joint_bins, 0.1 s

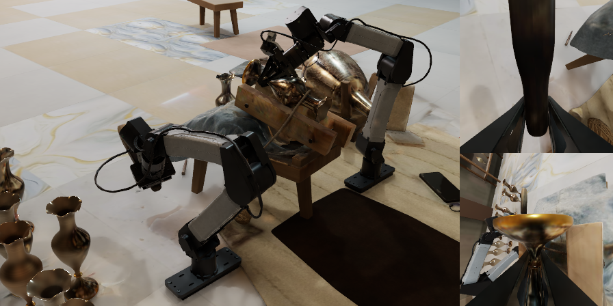R joints 63 80 100 -57 3 56, 181 -16 385, 41 68 -60, 25 -72 -64, 16. L joints 11 52 43 -47 22 15, 246 333 164, 58 -28 -77, -24 -96 16, 33. Camera -745 899 851, 67 -57 -47, -65 -76 0

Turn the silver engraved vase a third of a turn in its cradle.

126 123 120 137 124 130 0 126 128 130 129 128 126 0
